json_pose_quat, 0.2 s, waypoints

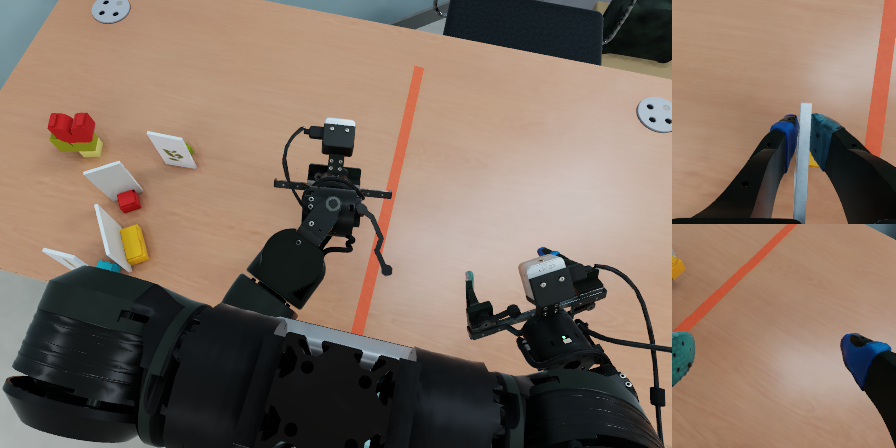R 229 -180 194, 80 39 -45, 49 -86 14, 92. L 341 81 127, 64 14 -76, 15 -99 -6, 5. Camera -9 -5 797, 38 9 -92, 23 -97 0
{"right": {"position": [0.229, -0.180, 0.194], "rotation": [0.077, -0.813, -0.253, -0.519], "gripper": 0.092}, "left": {"position": [0.341, 0.081, 0.127], "rotation": [0.055, -0.935, -0.060, -0.344], "gripper": 0.005}}

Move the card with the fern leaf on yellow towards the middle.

{"left": {"position": [0.358, 0.060, 0.107], "rotation": [0.043, -0.938, -0.034, -0.343], "gripper": 0.000}}
